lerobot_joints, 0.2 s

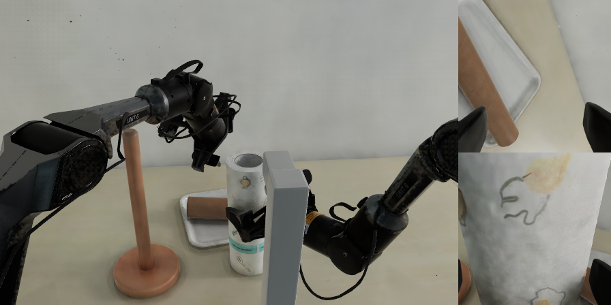R joints 38 101 -26 1 -59 1, 341 -61 161, 81 56 -19, 57 -82 -1, 100. L joints -35 121 -109 7 44 -99, 480 -8 210, 57 -27 -77, 67 -39 63, 75. Camera -257 37 613, 87 -7 -50, -9 -100 0
{"right_j1.pos": 37.8, "right_j2.pos": 100.6, "right_j3.pos": -26.4, "right_j4.pos": 0.7, "right_j5.pos": -58.9, "right_j6.pos": 1.2, "right_grip.pos": 100, "left_j1.pos": -35.3, "left_j2.pos": 121.0, "left_j3.pos": -109.3, "left_j4.pos": 7.1, "left_j5.pos": 43.9, "left_j6.pos": -99.1, "left_grip.pos": 75}

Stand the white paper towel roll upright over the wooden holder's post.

{"right_j1.pos": 37.7, "right_j2.pos": 102.5, "right_j3.pos": -28.9, "right_j4.pos": 0.8, "right_j5.pos": -57.2, "right_j6.pos": 1.0, "right_grip.pos": 100, "left_j1.pos": -36.0, "left_j2.pos": 113.7, "left_j3.pos": -105.2, "left_j4.pos": 9.2, "left_j5.pos": 40.7, "left_j6.pos": -93.3, "left_grip.pos": 75}
